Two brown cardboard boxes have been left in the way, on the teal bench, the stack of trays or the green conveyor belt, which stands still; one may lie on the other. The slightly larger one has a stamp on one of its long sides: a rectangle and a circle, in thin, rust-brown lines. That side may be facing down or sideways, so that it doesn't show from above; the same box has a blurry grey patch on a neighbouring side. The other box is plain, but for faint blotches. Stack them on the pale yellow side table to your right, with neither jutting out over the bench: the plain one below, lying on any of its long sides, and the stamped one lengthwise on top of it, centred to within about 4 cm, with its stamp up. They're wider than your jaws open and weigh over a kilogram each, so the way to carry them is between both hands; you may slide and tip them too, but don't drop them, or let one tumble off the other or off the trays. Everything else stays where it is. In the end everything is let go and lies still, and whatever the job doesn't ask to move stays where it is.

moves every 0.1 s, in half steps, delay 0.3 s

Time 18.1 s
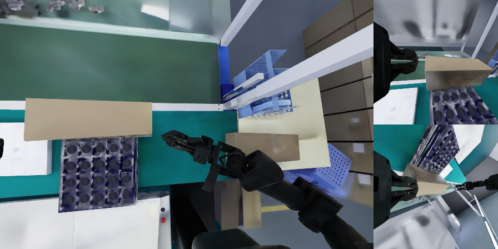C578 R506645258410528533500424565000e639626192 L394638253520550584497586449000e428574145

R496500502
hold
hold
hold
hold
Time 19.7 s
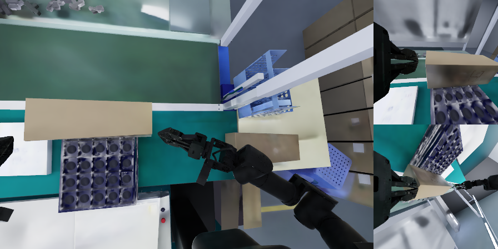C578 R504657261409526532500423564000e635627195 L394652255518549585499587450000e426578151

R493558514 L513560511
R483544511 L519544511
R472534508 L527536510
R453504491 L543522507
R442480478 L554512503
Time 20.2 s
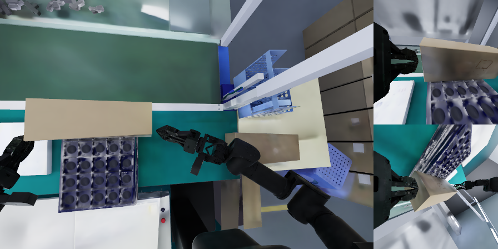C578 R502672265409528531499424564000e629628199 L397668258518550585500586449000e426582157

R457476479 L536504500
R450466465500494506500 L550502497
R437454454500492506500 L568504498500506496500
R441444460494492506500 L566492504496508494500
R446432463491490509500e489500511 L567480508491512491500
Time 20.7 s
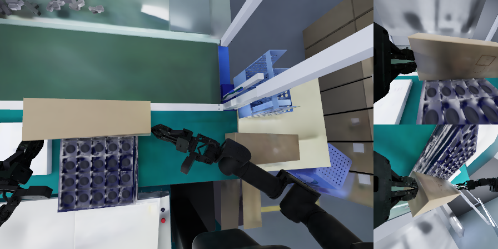C578 R496674266411531534498423564000e624629200 L401670260512550586499586450000e427583153

R448420467489490511500e493498516 L567466516489514489500
R450410467489488513500 L566458522489514489500
R452404471489488513500 L566450528491514489500
R455398479491490515500 L568448532491516489500
R455394485493492514500 L568448532491516491500
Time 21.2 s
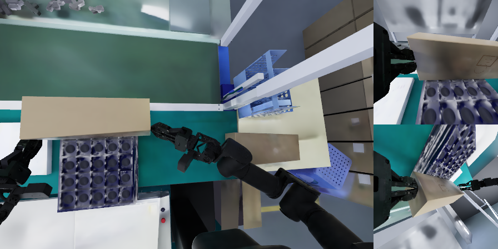C578 R495671267414539532495430572000e623629201 L400667260509558581502581441000e428581149

R455394485491492515500 L566448532491514491500
R453392485491492515500e486494527 L566448532493514488500
R455394485493492514500e488492533 L566446534493516490500
R469398478493490510500 L578446531491518489500
R482402473491490509500 L592444528491518487500
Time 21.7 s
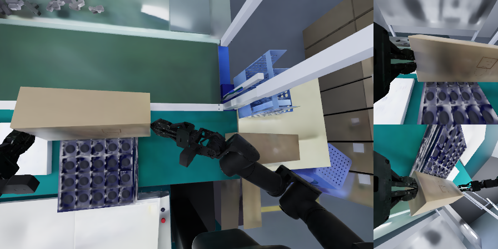C578 R496662270415544528496440580000e624628203 L401657264511567573505573432000e427577149

R504402476495494508500 L612446523491520485500
R520408473496496506500 L625448518491522483500
R516424469496496506500 L621456514495522484500
R518430465494494506500 L623456512495522484500
R526430462494494504500 L627456506493522480500
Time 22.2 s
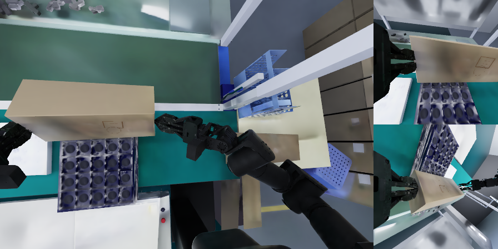C578 R505649272418551526496449586000e628626207 L410648266518576562508562422000e426574150

R532428468496496502500 L633452508495522480500
R508442467498494506500 L609464507499518486500
R508444467498494506500 L609464505497518486500
R522442463494494502500 L620460500493520480500
R534436468496494500500 L630452504493522480500
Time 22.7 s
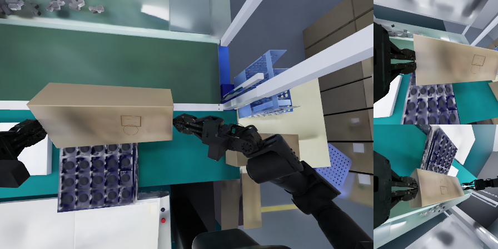C578 R517642271421556527497453588000e635623206 L422642266527579556508556417000e425573150

R510446471500492504500 L607462505497518486500
R510448475500494504500 L606462503499518484500
R526448468496494500500 L618458497493520480500
R536442472496494500500 L628454498493520480500
R512454475500492504500 L606460501499518486500
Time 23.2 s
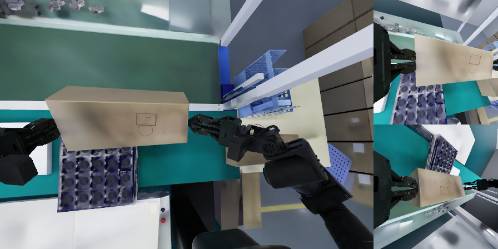C578 R529636269425562525497459591000e641620207 L435638264536581547509547412000e425572151

R516462475502492504500 L606466497497516486500
R532466466500492502500 L620466492493516482500
R544466469500494502500 L632464492491518483500
R518474471500492504500 L606470491495518486500
R518478469500490504500 L606472489495516486500
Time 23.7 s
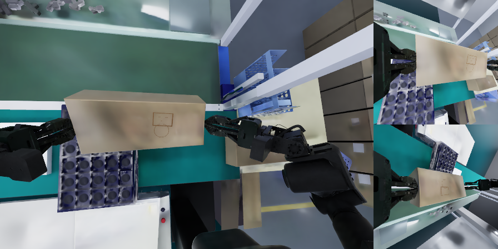C578 R543630268429566525498462592000e649616205 L449634264544581539510539408000e424571153

R530478462500490506500 L617474485491514485500
R546482467502492504500 L631474484491518485500
R520486467502492504500 L607478483495518488500
R520486465500492504500 L605480481493516488500
R530482462500490506500 L615478479489514485500
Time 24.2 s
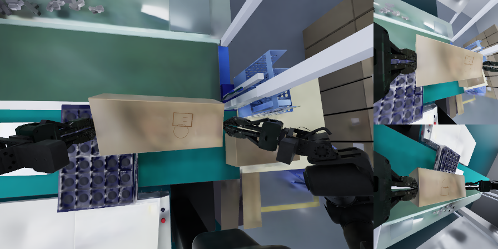C578 R558628267430567526498462593000e658612196 L464631263549581531510530405000e423570157

R546486465502492504500 L629476474487516485500
R520490467500492504500 L603480475493516486500
R520492465498492504500 L603480475493516486500
R530486462500490506500 L612480471487514485500
R546490465500492504500 L626478470487514487500
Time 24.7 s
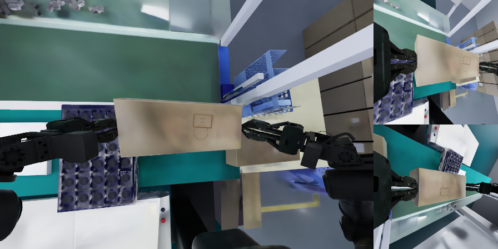C578 R572627265432568528499461592000e665607183 L478630262553581523509522403000e421568165

R518492469498492506500 L600480472491514489500
R516492469500494506500 L596480470491514489500
R528488464502492504500 L606482469489514487500
R542492467502494502500e496488440 L620482466487514489500
R514492471502494504500e498490462 L594484468491512491500
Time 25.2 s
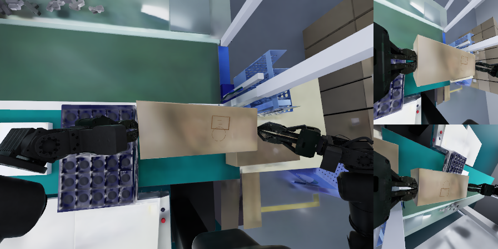C578 R586626263433568529498460592000e666605170 L491629261558580516509513401000e420565174

R514494471504494504500 L592484468491514491500
R524492468508492501500 L604484467487512491500
R538496472510496497500 L618486466487512491500
R512494475506494500500 L592484468494512492500
R512494475506494502500 L590486466492512493500
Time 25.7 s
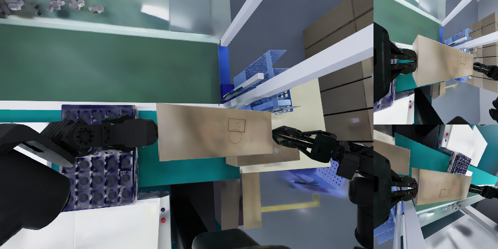C578 R602627261436570533499456590000e664603159 L507630259560580507508503400000e421560186

R525492476512494499500 L602484467487510491500
R537496478512498497500 L616484469487510491500
R509492479506496500500 L588484472492510493500e526488562
R509492481508494501500 L587482474492510493500e530494560
R521492481512494499500 L601482476489508489500
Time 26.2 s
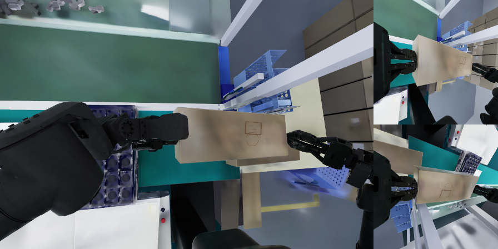C578 R618629259444572541499450587000e660603149 L523631257560580500506495400000e425553202

R537496482512498497500 L615482475489510489500
R509492485510496499500 L587478478493510490500
R507492488510496501500 L585478481493508490500
R519492487514494499500e493490478 L597480482491506489500
R533496486514498497500e493490478 L611480479491506487500
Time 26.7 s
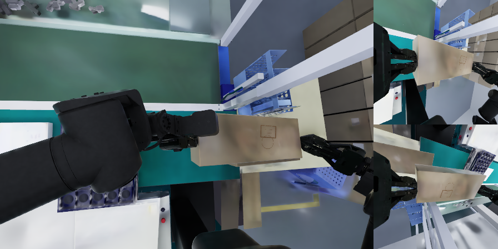C578 R632631256451573548500445584000e656602142 L537633254560580492504487401000e433551218

R507494488508496499500 L585474483495506488500
R507496492508494501500 L583476485497506484500
R520500493514494497500 L597482486497504482500
R534506492514498497500 L611486479495504480500
R506498494510496501500 L583478483497504482500
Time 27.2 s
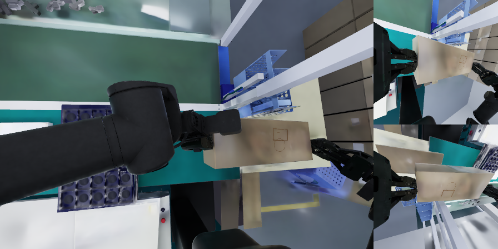C578 R645633254457572554499439580000e654601138 L550635253560579487504481402000e443550229

R506498496510496499500 L583478487499502480500
R520504497514496497500 L595484488501502478500
R532510496514498497500 L609488481500502476500
R506500502510494501500 L583478483501502480500
R504498502510494501500 L581476483499502480500
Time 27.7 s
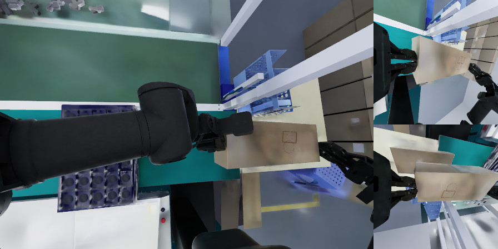C578 R662639252466571562499434575000e652602137 L567641251566574487503479402000e451556236

R518502503514496497500 L595480488501502478500
R532510500516498495500 L609486483500502476500
R506500504512494499500e504500504 L583476485501502480500
R506500506512494499500e508498505 L583474483499502480500
R520506503514494497500 L597478488500502476500
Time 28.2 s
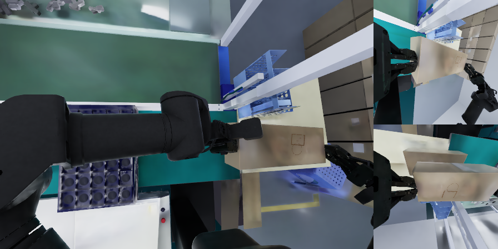C578 R675644250472569567500430572000e652603138 L580646248571569487503479402000e459564241

R532514500512498497500 L609482481500502474500
R503498508512494499500 L579472483499502480500
R499504510512494499500 L577478483499502480500
R510518507514494497500 L589486486501500478500
R496510506510492499500 L575480481499502482500e539522510
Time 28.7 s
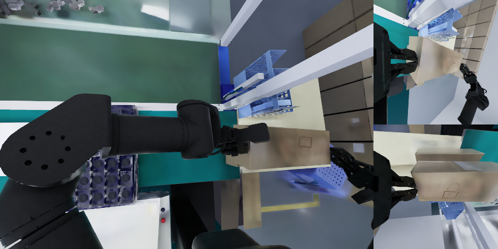C578 R687649248478567571501427568000e653604141 L592651247576564488502479402000e467571244

R475508512508490501500 L555482479497504484500
R467518514510488501500 L547490487499502484500
R465524510508488501500 L545494485499502486500
R459522511506488504500 L541490483499504488500
R467512512506488504500 L525494486499504488500
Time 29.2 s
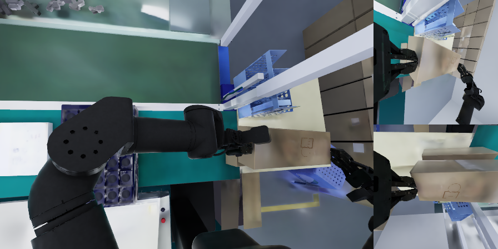C578 R694656247483564574500424565000e653607144 L599657247579561490503480402000e472577245

R475510510504488504500 L511504485497506488500
R495498508502488504500e533478516 L485508489495504490500
R516490505500490502500e547466519 L464512494496502494500
R524466494498494500500 L464480498
R527442488 L474450502
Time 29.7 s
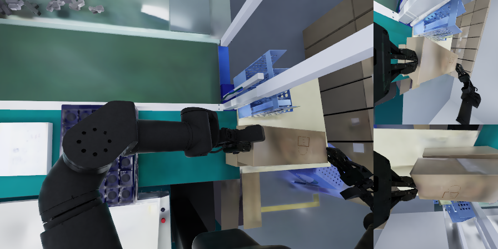C578 R695659249479561576500422563000e655607147 L599661249582556489500481402000e471580244

R525420482 L482414503
R523404483 L482400505
R513442487 L490434507
R506486494 L498476504
R502502496
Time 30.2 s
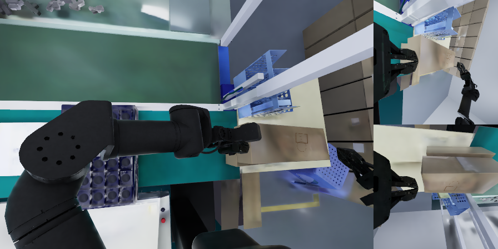C578 R700642247477561576499422562000e662599146 L592647248582555487500478402000e464575243

hold
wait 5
R506500502 L496524498510500501500
R510500501 L492550497520500503500
R510498501 L489568485522498503500
R510498501 L489572483524498500500
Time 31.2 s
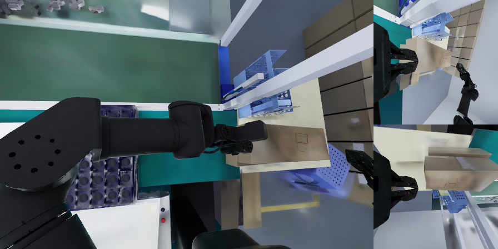C578 R701641246477562575498423563000e663595145 L592645250582556491500483401000e462572242

R506498504 L491562483518500501500
R502498504 L491564485518500503500
L493568488524498502500
L493566482518500501500
L495566484516500501500
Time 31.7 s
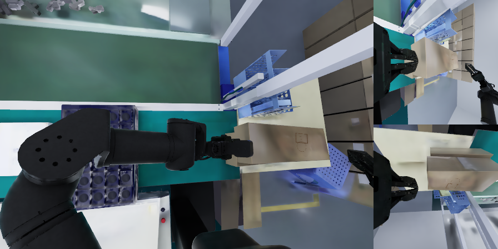C578 R703641246477562575498423564000e665594146 L589661249582558505502506400000e462580240

L497572492520498501500
L501566488514500501500
L501568488512500503500
L504570496518500501500
L503564490514500501500
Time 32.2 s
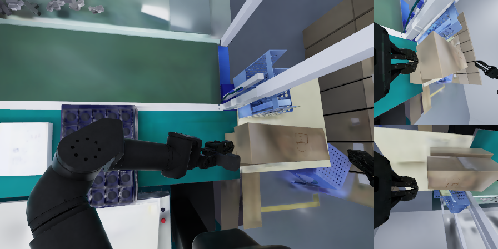C578 R703640246477562575498423563000e665594146 L588678247581557516503524403000e466590238

L505568490512498503500
L514568495516500501500
L511552489510500501500
L519536491504500500500
L538530496504502500500
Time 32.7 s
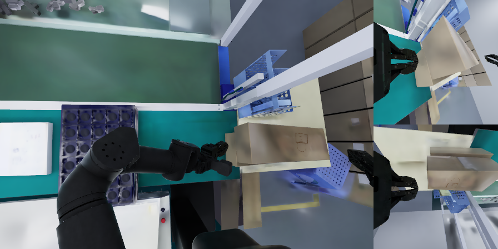C578 R703640246477562575498423563000e665594146 L590695248580554527503540408000e474601235

L550520499504502498500
L560508498e535534480
L562502500500502496500e533534478
L564498500497500492500
L578492495499504490500
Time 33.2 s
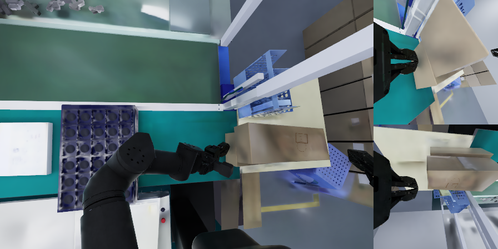C578 R703640246477562575498423563000e665594146 L598701247580553527502543410000e482608232

L582486493499504490500
L582484493501504490500
L582486491499504490500e548530469
L580486491499506490500e546532465
L576486493497502490500
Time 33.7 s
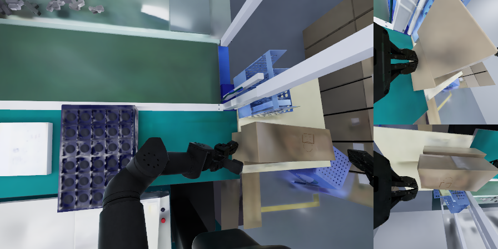C578 R703640246477562575498423563000e665594146 L614703249582550527503543410000e494614227

L566486492499502492500
L558484490499502492500
L545486489498500494500
L538486492496498494500
L521486491496500494500
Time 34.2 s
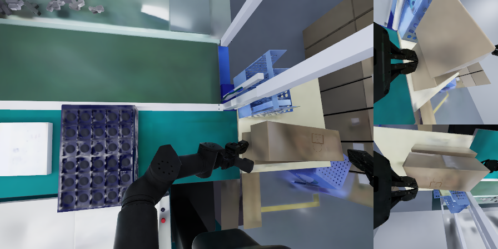C578 R703640246477562575498423563000e665594146 L626703250584547525502544410000e502621219

L507488492494496492500
L479482489
L455478491
L442470496
L444460500
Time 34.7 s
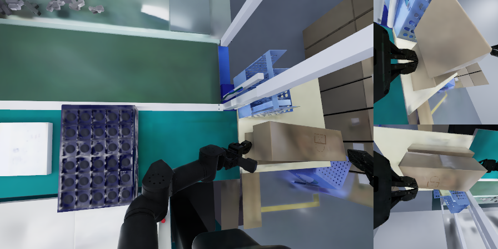C578 R703640246477562575498423563000e665594146 L627700248586546524503542409000e499626210

L458456499
L472460500
L484462501
L490466501
L490472503
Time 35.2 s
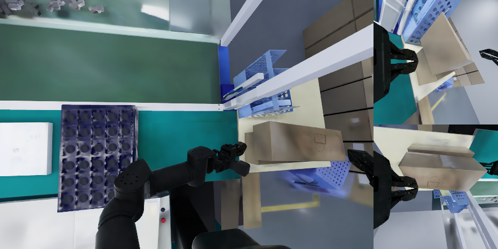C578 R703640246477562575498423563000e665594146 L614693247586546524503542409000e484625211

L492478501
L494482502
L494484502
L494484502
L494484502
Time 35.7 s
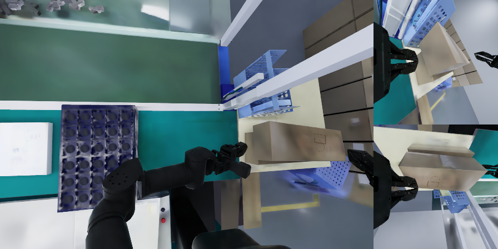C578 R703640246477562575498423563000e665594146 L612686247586545524503542409000e479624212

L496486502
L498492502
hold
hold
hold
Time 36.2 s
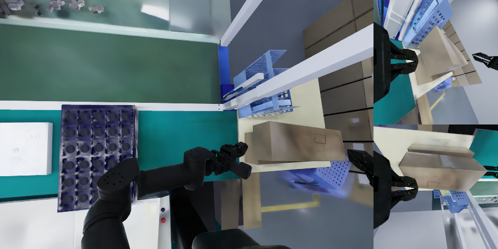C578 R703640246477562575498423563000e665594146 L611683247586545524503542409000e476623212

R504492500500500500540 L486496501500500500540
R508484499500500500540 L472492500500500500540
R514476499500500500540 L458488501500500500540
R516472497500500498540 L454484499500500500540
R516470497498500498540 L452484499502500500540
R514470497498500500540 L454486497500500500540
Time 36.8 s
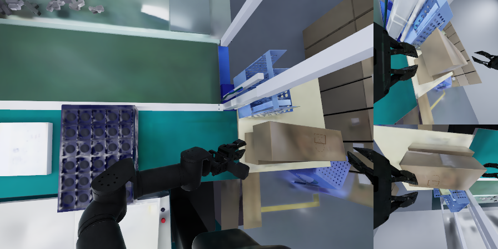C578 R704637246477561576498422563038e666593147 L606682247586546524503542409038e472621212

R512482499500500500531 L472492498500500500532
R510488497500500500518 L478492497500500500519
R508484497500500500508 L476490498500500500509
R510484497 L474492500
R508488497 L482492497
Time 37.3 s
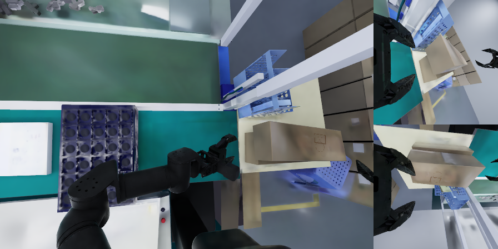C578 R707631246477561575498422563092e668589147 L596679247585546524503542409093e462618210

R504494498 L492494499
R504494498 L492496499
R506492500 L490496499
R506490500 L486496499
R506492498 L488494497
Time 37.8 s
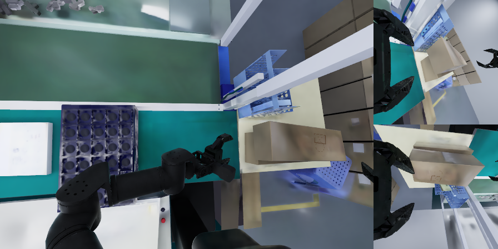C578 R708629246477561575498422563095e670587147 L591678247585546525503542409096e458616210

R506492498 L488494497
R504494498 L494496498
hold
hold
hold
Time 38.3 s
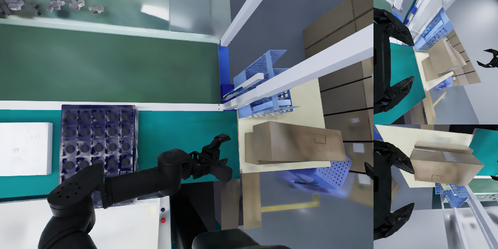C578 R709627246477561575497422563095e670586148 L588677247585546525503542409096e456614209

hold
hold
hold
hold
hold
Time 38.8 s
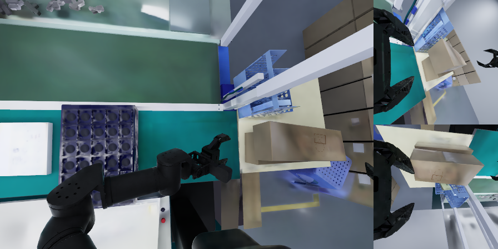C578 R709627246477561575497422563095e670586148 L588677247585546525503542409096e455614209

hold
hold
hold
hold
hold
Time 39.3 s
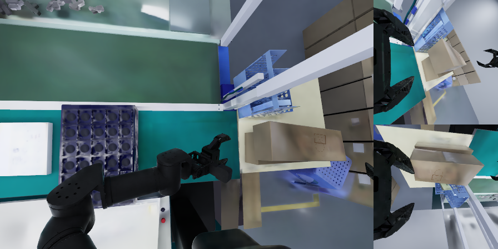C578 R709627246477562575498422563095e670586148 L588677247585546525503542409096e455614209

hold
hold
hold
hold
hold
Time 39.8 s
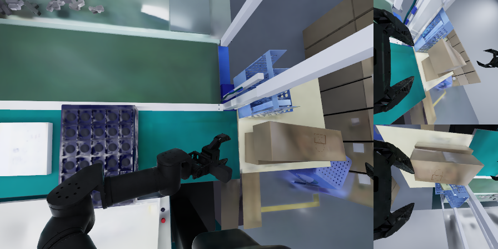C578 R709627246477562575498422563095e670586148 L588677247585546525503542409096e455614209

done
